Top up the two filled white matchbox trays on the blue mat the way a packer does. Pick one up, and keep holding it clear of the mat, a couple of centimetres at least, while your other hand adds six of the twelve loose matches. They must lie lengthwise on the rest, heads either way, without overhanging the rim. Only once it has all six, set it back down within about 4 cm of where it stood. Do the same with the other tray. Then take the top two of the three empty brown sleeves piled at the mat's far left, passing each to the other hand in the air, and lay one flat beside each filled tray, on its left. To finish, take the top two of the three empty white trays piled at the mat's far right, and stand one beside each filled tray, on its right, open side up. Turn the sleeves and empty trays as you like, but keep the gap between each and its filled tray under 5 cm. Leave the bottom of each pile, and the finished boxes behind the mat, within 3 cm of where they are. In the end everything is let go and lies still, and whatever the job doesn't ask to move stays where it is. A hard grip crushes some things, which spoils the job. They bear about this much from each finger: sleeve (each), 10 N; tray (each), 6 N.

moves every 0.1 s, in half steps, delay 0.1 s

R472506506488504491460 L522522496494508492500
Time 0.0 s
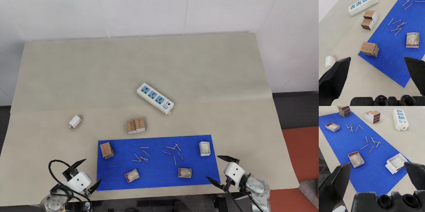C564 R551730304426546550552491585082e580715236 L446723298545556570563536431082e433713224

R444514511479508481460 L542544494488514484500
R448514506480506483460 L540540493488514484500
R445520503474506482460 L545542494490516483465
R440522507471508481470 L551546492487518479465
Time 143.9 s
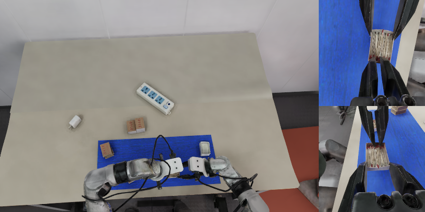C564 R520745301412547492493502600032e576706264 L512743300538592513521506402006e456696283

L508494501499506488500
L518488501498514477500
L527490503500518470500
L530496497500518473500
L528498497499516478500
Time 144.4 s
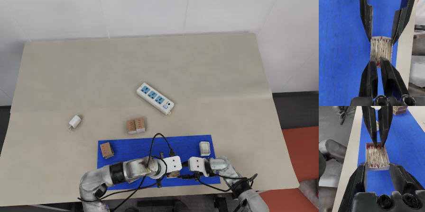C564 R520745301412547492493502600032e576706264 L515742301549586509515502401006e453696282

L523500498499512481500
L518504501500510483500
L517506503500510483500
L512506503499508486500
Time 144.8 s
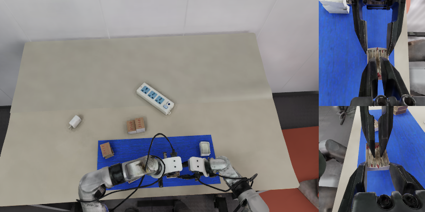C564 R520745301412547492493502600032e576706264 L519742300560580504508499400006e452698281

L508508501499508488500
L506506501500504493500
hold
hold
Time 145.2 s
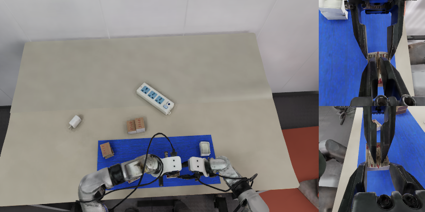C564 R520745301412547492493502600032e576706264 L521743300565576502504499400006e452699281

hold
hold
hold
hold
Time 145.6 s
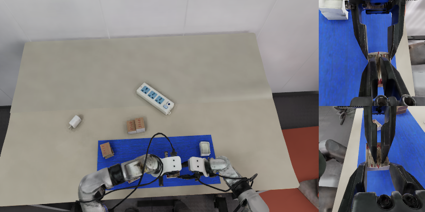C564 R520745301412547492493502600032e576706264 L521743300565576502504499400006e452700280

hold
L500500497
hold
L500498497500500500495
L500498497500500500495
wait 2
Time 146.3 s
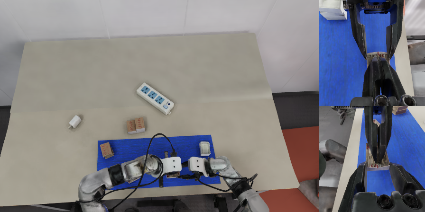C564 R520745301412547492493502600032e576706264 L521743300565576502504499400001e452700280

hold
hold
L497498500
L493498500
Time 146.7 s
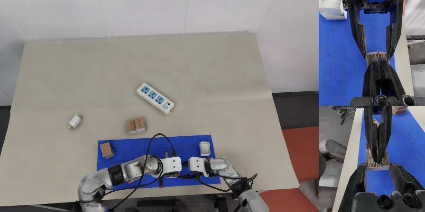C564 R520745301412547492493502600032e576706264 L520743300565576502504499400001e452700280

L493498500
L496498498
hold
hold
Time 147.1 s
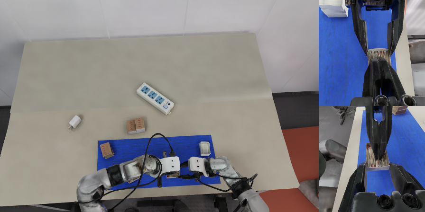C564 R520745301412547492493502600032e576706264 L519743300564577502505499400001e451700280

hold
hold
L500498500500502500508
L500498500500502500508
L500500500500500500507
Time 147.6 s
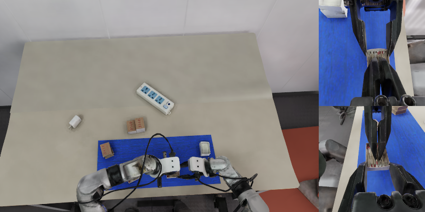C564 R520745301412547492493502600032e576706264 L519743300565576501504499400003e451700280

hold
hold
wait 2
L494490502
L490478500
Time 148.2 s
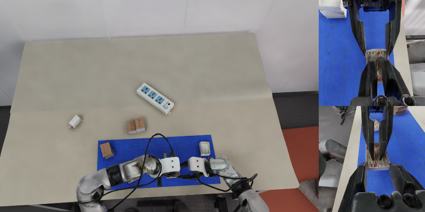C564 R520745301412547492493502600032e576706264 L519743300565576501504498400007e450699280

L472466496
L458460494
L466472495
L490486493
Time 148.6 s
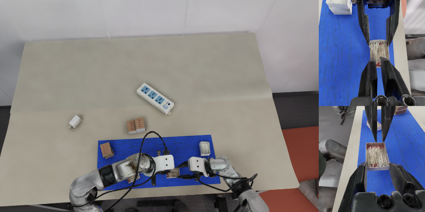C564 R520745301412547492493502600032e576706264 L513738301564577503506499400007e446696278

L507494492
L505496496
L503496498
L503496498
hold
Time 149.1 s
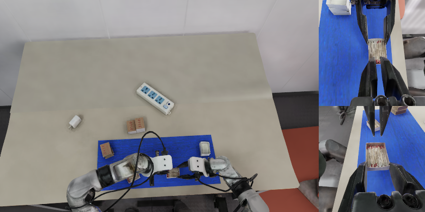C564 R520745301412547492493502600032e576706264 L512737300564576502505499400007e445695277

hold
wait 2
L482500506502484499500
L463500510503468498500
R528508504500506500500 L449502512503458498500
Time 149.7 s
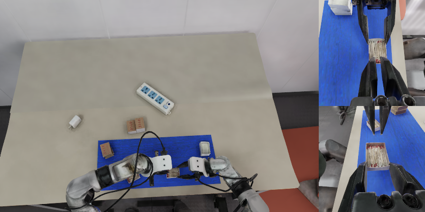C564 R520745301412547492493502600032e576706264 L511737300565576506509499400007e444695276

R556516509500512500500 L456500508505460496500
R559516509502514499500 L468498506503470498500
R550520510502514499500 L465498506502468496500
R543530508500512500500 L457500509502462496500
